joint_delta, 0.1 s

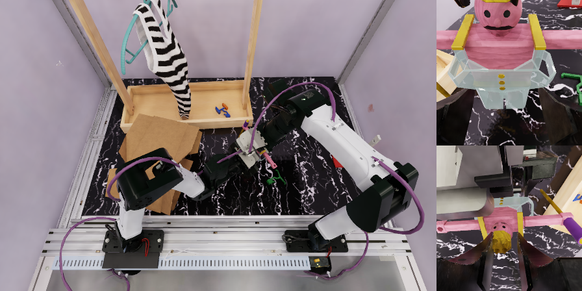R joints 28 89 86 -73 -20 -95, 275 -127 202, 5 41 -91, 81 51 28, 28. L joints -59 114 43 66 -6 17, 293 -104 102, 61 -79 -7, -77 -57 -30, 81. Camera -118 7 853, 51 2 -86, 0 -100 -2

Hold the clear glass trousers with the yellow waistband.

R500500500500500500481 L500498501488495496500
